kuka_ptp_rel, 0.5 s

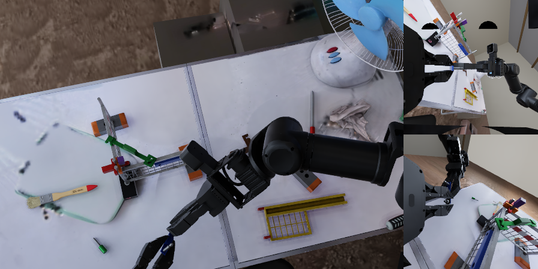R joints -46 -45 70 -106 -99 50 -2, 293 37 95, -17 72 -67, 58 -48 -66, 19. L joints 38 23 -3 -107 -12 -29 -31, 264 69 95, 60 -77 -24, -79 -51 -35, 14. Camera 150 21 1112, 32 -11 -94, -33 -94 0

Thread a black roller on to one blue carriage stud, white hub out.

R: PTP_REL {A1 -0.09, A2 0.03, A3 0.00, A4 0.00, A5 -0.24, A6 0.11, A7 -0.77}
R: GRIP(34.4)
L: GRIP(0.0)
